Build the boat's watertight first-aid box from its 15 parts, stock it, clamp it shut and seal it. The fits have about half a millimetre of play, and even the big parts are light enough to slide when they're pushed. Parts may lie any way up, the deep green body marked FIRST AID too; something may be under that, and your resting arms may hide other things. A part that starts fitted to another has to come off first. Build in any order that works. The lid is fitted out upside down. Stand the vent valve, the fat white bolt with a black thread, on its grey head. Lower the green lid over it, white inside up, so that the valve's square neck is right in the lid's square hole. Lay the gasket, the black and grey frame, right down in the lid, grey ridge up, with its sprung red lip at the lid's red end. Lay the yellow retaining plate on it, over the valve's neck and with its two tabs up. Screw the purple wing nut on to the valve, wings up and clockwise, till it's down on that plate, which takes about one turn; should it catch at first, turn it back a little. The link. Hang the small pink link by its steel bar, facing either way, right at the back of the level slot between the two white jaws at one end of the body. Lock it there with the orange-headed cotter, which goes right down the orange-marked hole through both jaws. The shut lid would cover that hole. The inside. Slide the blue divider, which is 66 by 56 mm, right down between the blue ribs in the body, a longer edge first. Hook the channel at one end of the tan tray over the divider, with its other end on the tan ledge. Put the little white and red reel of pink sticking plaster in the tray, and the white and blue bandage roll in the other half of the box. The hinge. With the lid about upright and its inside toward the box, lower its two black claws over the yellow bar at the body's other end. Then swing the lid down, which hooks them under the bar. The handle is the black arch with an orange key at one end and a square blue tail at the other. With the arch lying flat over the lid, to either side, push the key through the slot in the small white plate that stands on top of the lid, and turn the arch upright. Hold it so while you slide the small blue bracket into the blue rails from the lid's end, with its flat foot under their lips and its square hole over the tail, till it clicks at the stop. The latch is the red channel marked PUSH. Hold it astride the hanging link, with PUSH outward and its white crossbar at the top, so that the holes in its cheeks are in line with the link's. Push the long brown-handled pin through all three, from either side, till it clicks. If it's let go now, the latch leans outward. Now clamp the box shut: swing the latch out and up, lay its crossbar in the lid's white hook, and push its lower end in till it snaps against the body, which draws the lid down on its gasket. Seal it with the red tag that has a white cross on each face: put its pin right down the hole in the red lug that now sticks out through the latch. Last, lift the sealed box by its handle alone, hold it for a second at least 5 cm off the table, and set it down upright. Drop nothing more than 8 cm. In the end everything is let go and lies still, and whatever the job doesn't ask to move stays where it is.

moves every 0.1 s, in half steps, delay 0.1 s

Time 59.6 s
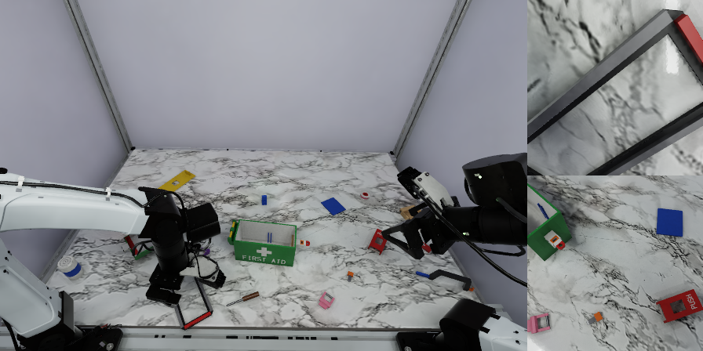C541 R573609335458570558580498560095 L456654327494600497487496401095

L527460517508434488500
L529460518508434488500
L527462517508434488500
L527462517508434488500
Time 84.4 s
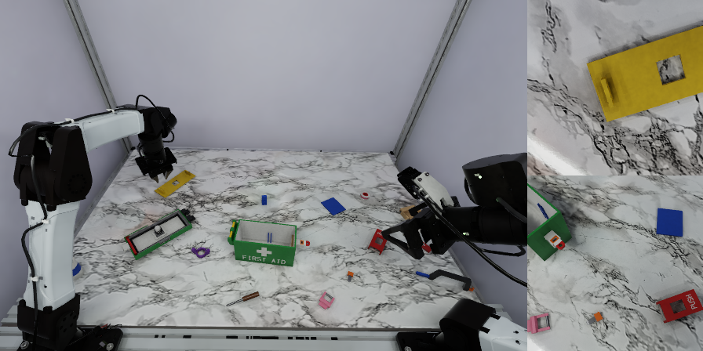C541 R573609335458570558580499560095 L420643407487597519578498562024

L477540516496464505500
L476542513496466505500
L478542509495470506500
L477542507495472506500
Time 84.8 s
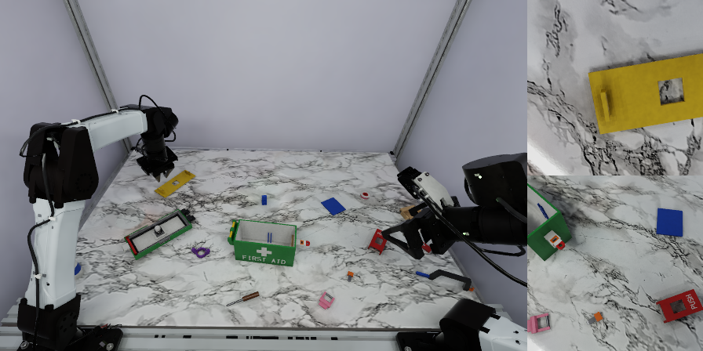C541 R573609335458570558580499560095 L419645409485597519569496572024

L478542509495472506500
L479540508495476506500
L479538501493482505500
L480536495492488507500
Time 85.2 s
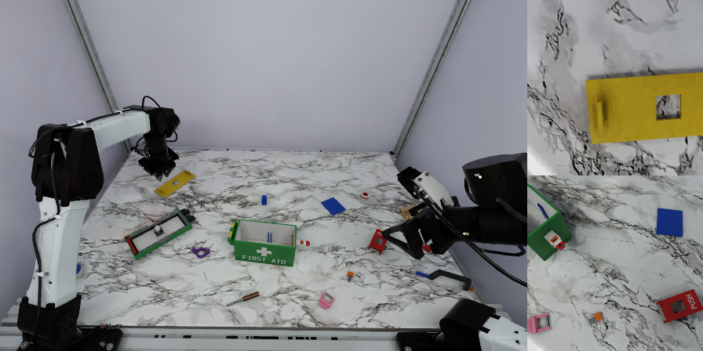C541 R573609335458570558580499560095 L419646412484597519562495579024

L480532495492490507500
L480532495492492507500
L482532496492494507500
L485530495493496505500
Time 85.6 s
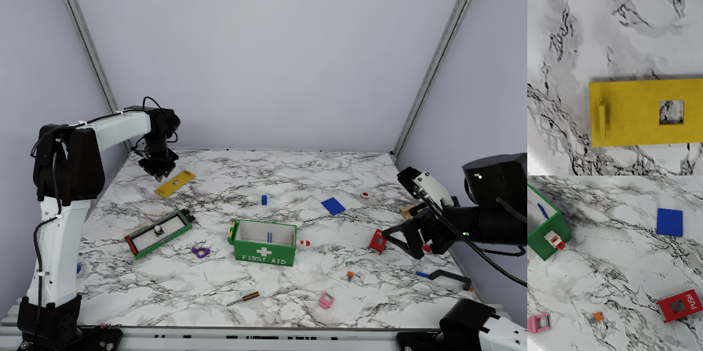C541 R573609335458570558580499560095 L419647412482597518559496580024

L489518495494496504500
L495506497
hold
hold
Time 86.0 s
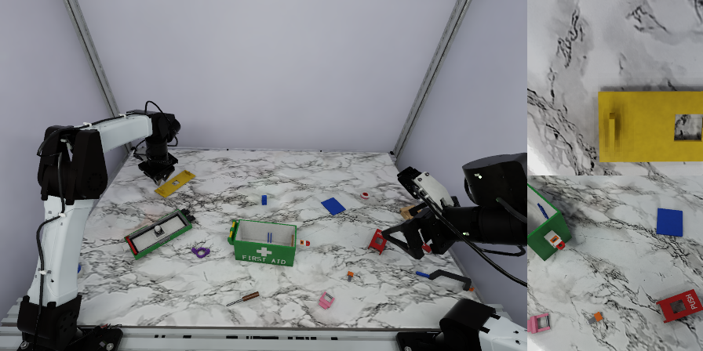C541 R573609335458570558580499560095 L417650411480597515558499582024

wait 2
L499516506503502499500
L496532513
L495532511
L492542507
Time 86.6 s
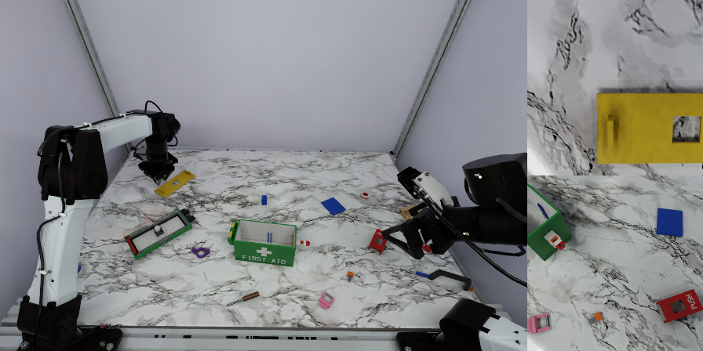C541 R573609335458570558580499560095 L417651412480597516557499582024

L494546504
L496538503
L496536503
L496534503
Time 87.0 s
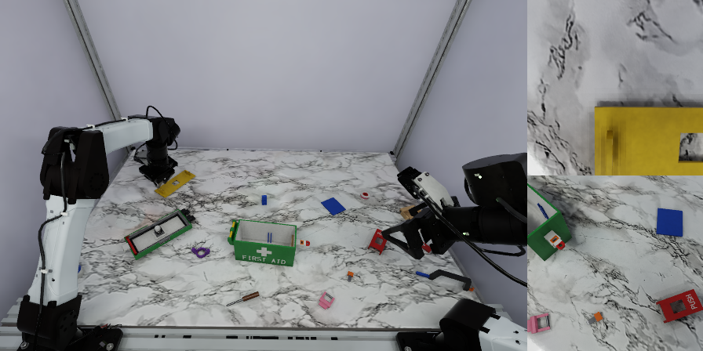C541 R573609335458570558580499560095 L416655413480597515556499583024

L495534502
L495536502
L496536500
L496536498
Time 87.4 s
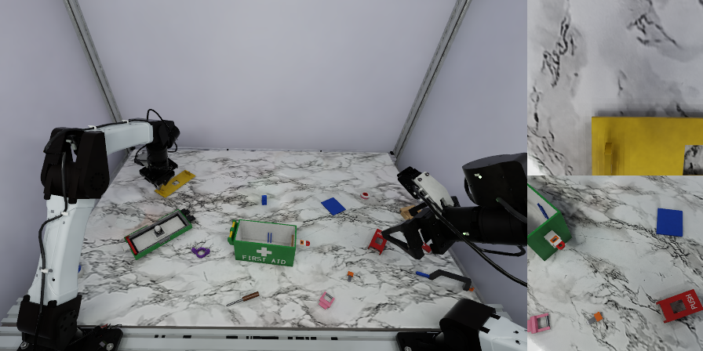C541 R573609335458570558580499560095 L415658413480597516556499583024

L497532496
L498526499
L499520497
L499518497
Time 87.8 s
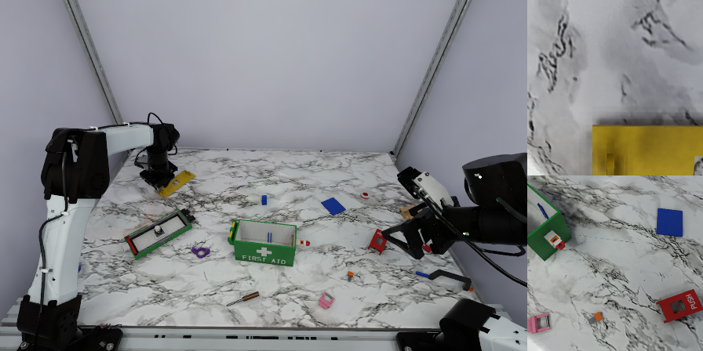C541 R573609335458570558580499560095 L414660413480597516556499583024

L501516498
L500516496
L500512496
L501508498
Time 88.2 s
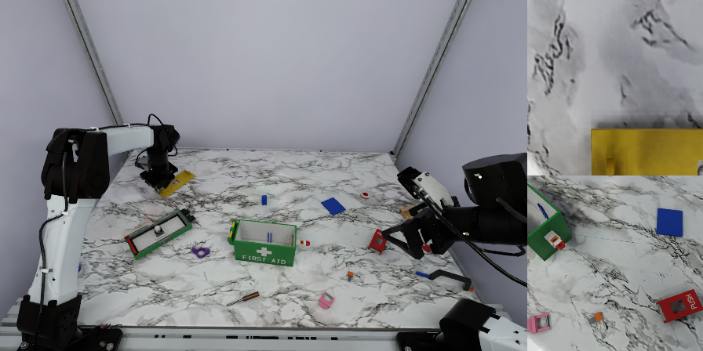C541 R573609335458570558580499560095 L414661413480597515557499582024

hold
hold
hold
hold
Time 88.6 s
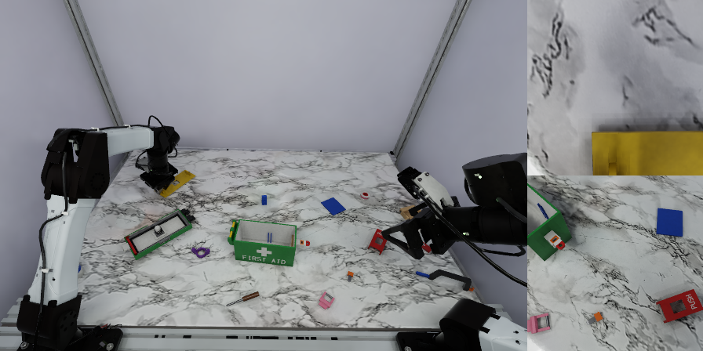C541 R573609335458570558580499560095 L414662413480597515558499581024

hold
L503500499500500500476
L503500499500500500476
L502500501500500500489
hold
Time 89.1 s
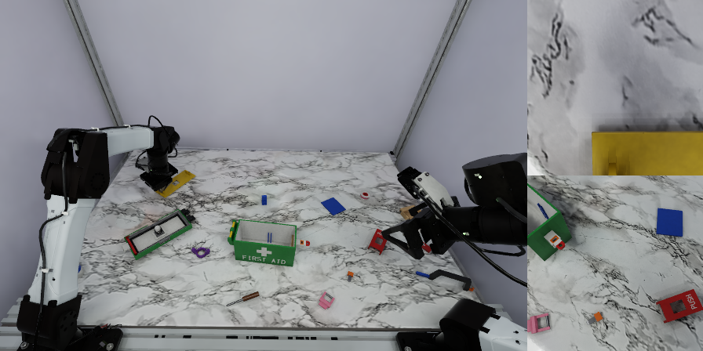C541 R573609335458570558580499560095 L414662413480597516558499581004

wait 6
L502480496
L501460494498500499498
L509436467498504499498
L518414444501510498498
L521410419503512499498
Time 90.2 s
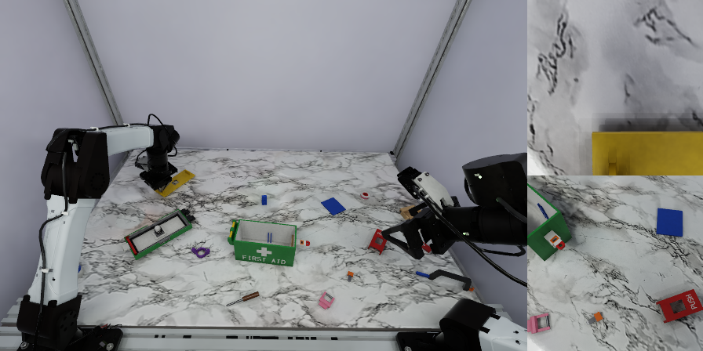C541 R573609335458570558580499560095 L414661411479597513558501581004

L522400408505516498498
L525404415510516498498
L518424416508516497498
L514442411505516498498
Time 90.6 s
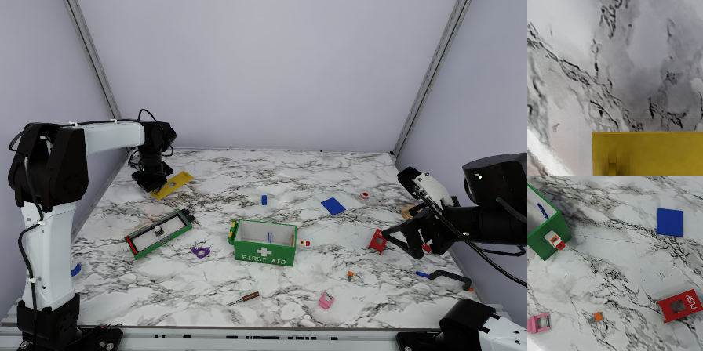C541 R573609335458570558580499560095 L416650399480597515563501578004

L510452409504516500498
L509456411507516499498
L507460412510516498498
L504464413510516498498
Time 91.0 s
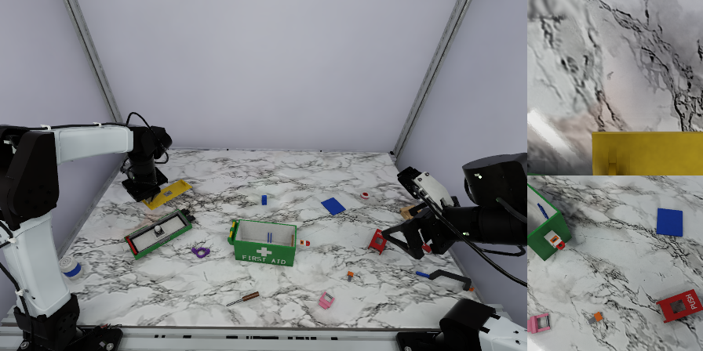C541 R573609335458570558580499560095 L417646383480597514568503574004

L501474414510514498498
L500480416508514497498
L499488420508514497498
L498488444508512497498
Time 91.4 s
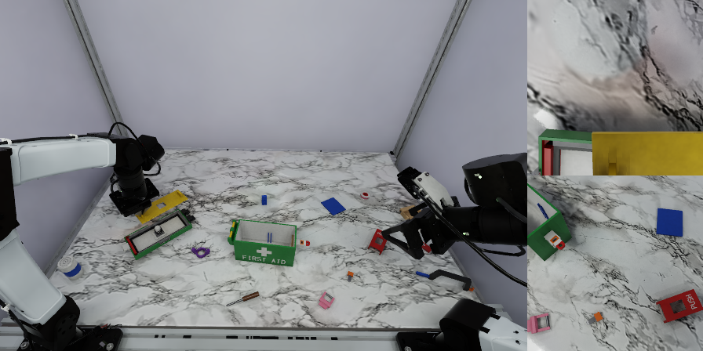C541 R573609335458570558580499560095 L416644369481597516572503569004

L499494455508510497498
L502498463508510497498
L501504461508510497498
L502500463508510497498
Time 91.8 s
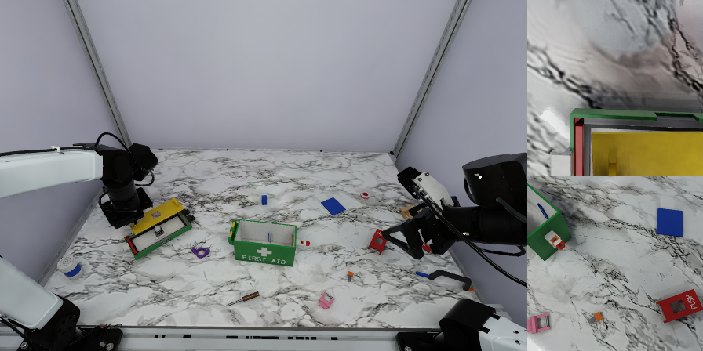C541 R573609335458570558580499560095 L415645361482597517575502567004

L503494479508508497498
L504500491508506497498
L505508498505504498498
L504514495
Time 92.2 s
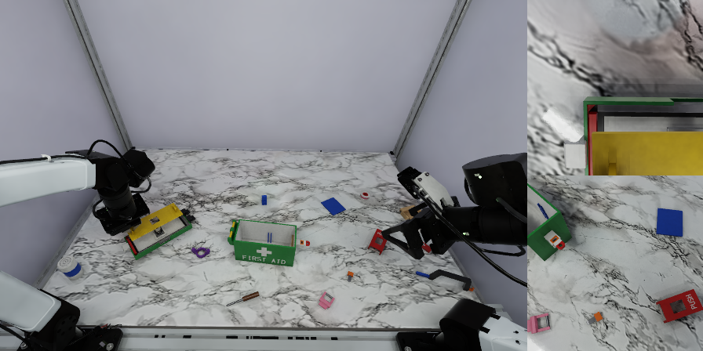C541 R573609335458570558580499560095 L414645357483597518576501565004

L504514497
L504514497
L504516497
L504510500
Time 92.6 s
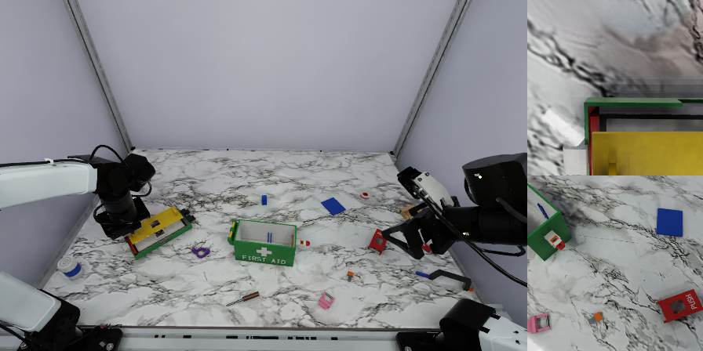C541 R573609335458570558580499560095 L414648357483597518576501565004

L504504500
L504500500
L504500500
L504500497
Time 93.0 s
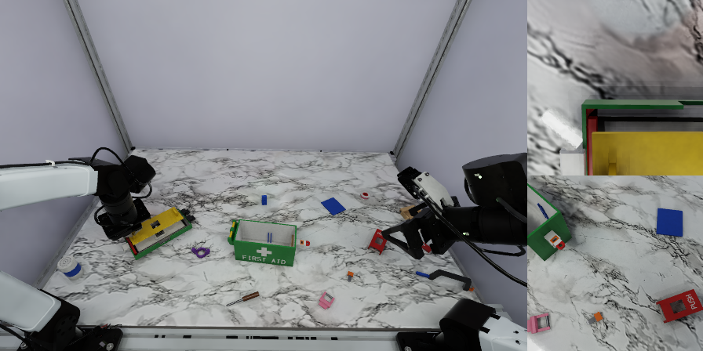C541 R573609335458570558580499560095 L414649357483597519576501565004

L504500497
L504500497
L503496499
L502494501
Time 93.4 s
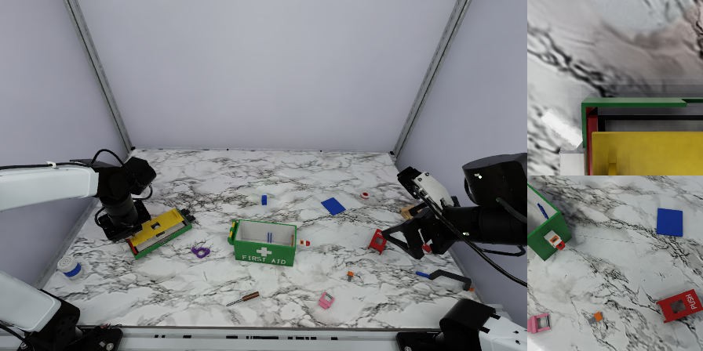C541 R573609335458570558580499560095 L414650356483597519577501564004

L501494503
hold
hold
hold
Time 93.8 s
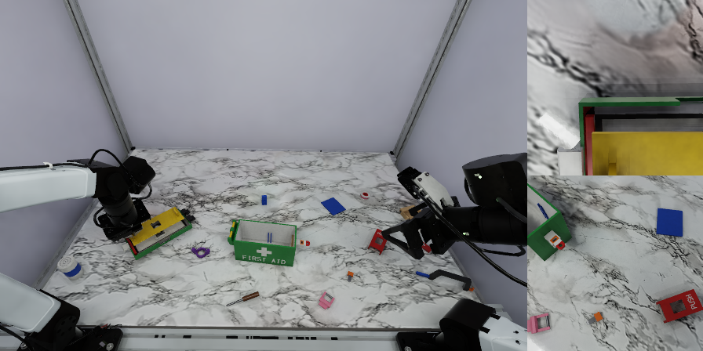C541 R573609335458570558580499560095 L415649357484596521577499564004

hold
L502506501
L504510500
L503516499
L502520496
L499516497
L500512500
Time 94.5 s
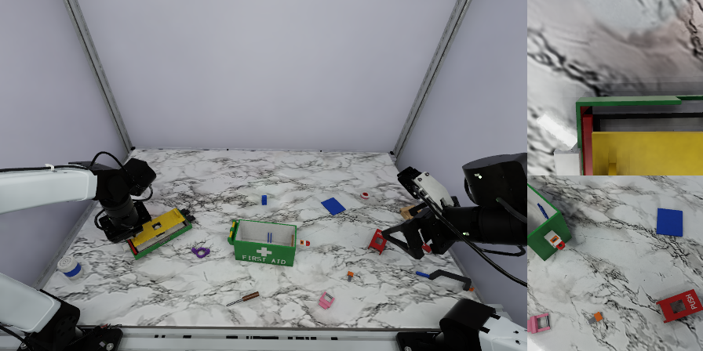C541 R573609335458570558580499560095 L415650356484596521577499563004

L501506503
L502506501
L500506500
L500506500
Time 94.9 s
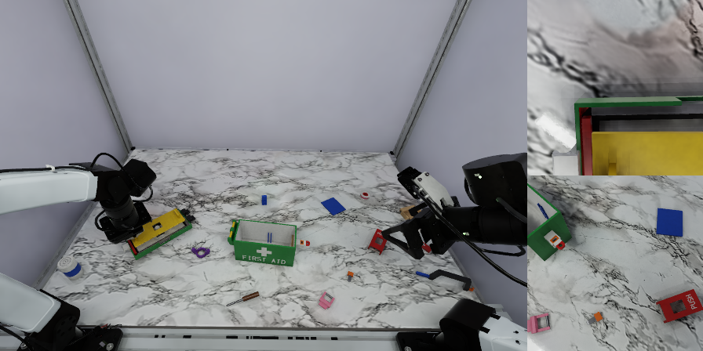C541 R573609335458570558580499560095 L415651357484596521578499563004

L498506499
L498506499
hold
hold
hold
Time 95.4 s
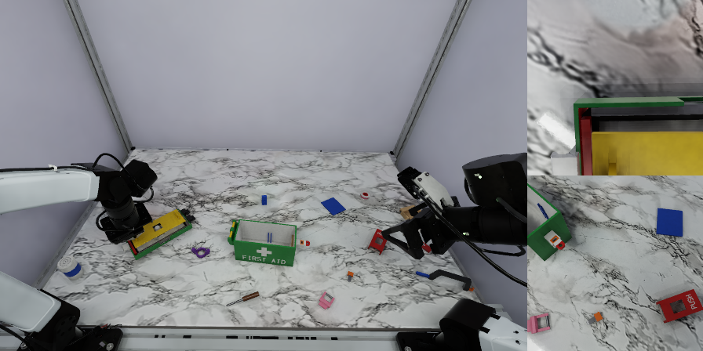C541 R573609335458570558580499560095 L415651357484597521578499563004

hold
L500506500
L500512500
L500518500
L500520500
L501518503
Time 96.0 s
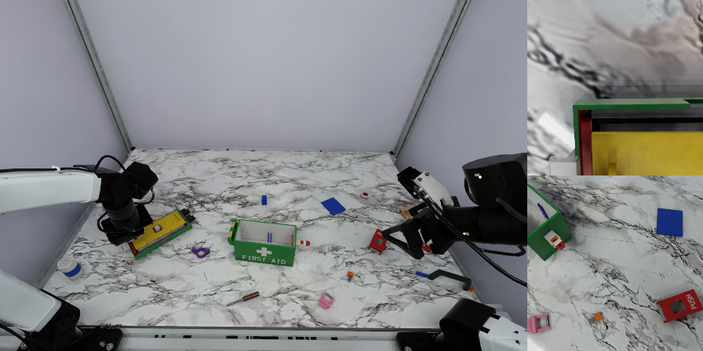C541 R573609335458570558580499560095 L415653356484597520577500564004

L501518503
L499518502
L500518500
L500512500
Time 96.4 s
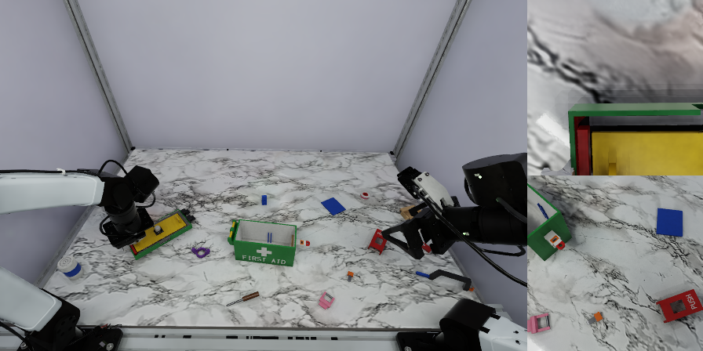C541 R573609335458570558580499560095 L415656356484597520577500564004

L500506500
L499504497
hold
hold
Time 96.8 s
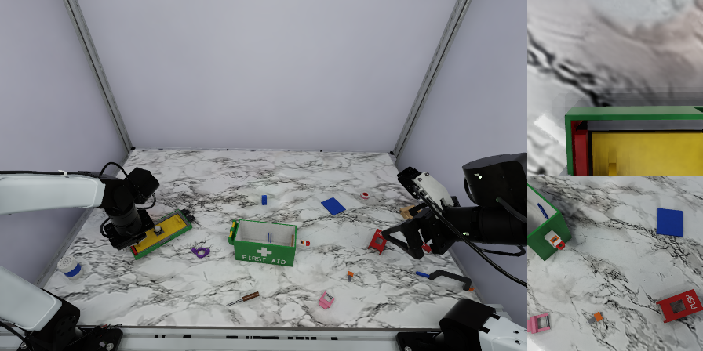C541 R573609335458570558580499560095 L415657356484597521577499564004

L498502499499498502514
L499502497499498502511
L499502497499500502509
hold
hold
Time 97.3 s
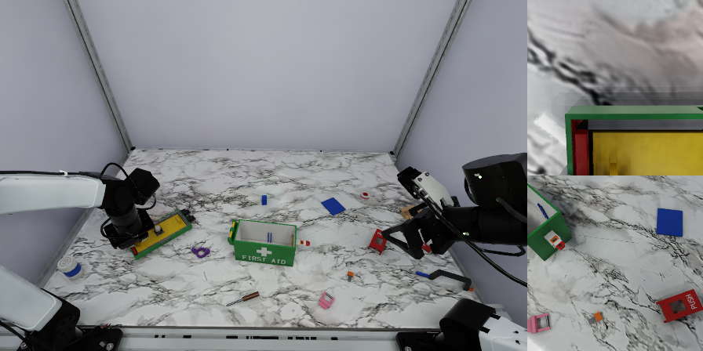C541 R573609335458570558580499560095 L415657356484597520577500564014

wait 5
L502478496
L506458492
L529442490495512497500
L552426494494522495500
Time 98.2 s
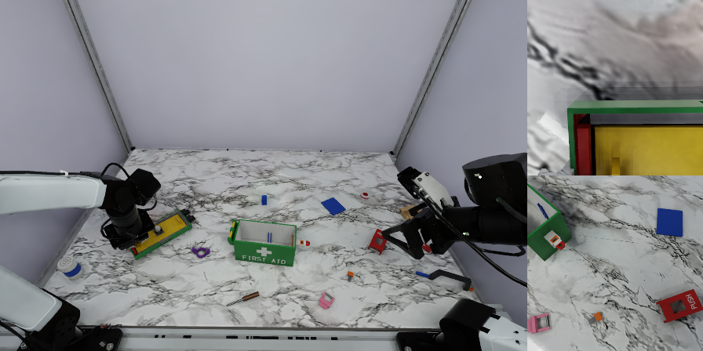C541 R573609335458570558580499560095 L416655355483597519578502563014

L571430494490534493540
L581444488486540493540
L585464481479546492540
L586478479476548495517
